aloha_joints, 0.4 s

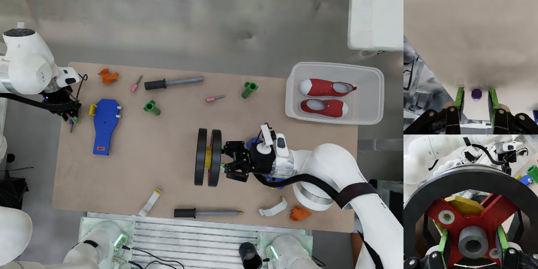R joints 23 -3 -7 -144 104 101 -96, 412 -28 210, 1 100 0, 71 0 -70, 58. L joints 10 31 0 -92 9 89 13, 508 539 17, -59 4 -81, -6 -100 0, 32. Camera 448 11 819, 5 0 -100, 8 -100 0
[0.167, 0.533, 0.005, -1.609, 0.159, 1.559, 0.229, 0.38, 0.409, -0.045, -0.116, -2.507, 1.817, 1.767, -1.680, 0.70]

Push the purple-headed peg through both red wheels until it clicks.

[0.165, 0.525, 0.007, -1.610, 0.157, 1.556, 0.228, 0.00, 0.409, -0.045, -0.116, -2.507, 1.817, 1.767, -1.680, 0.22]
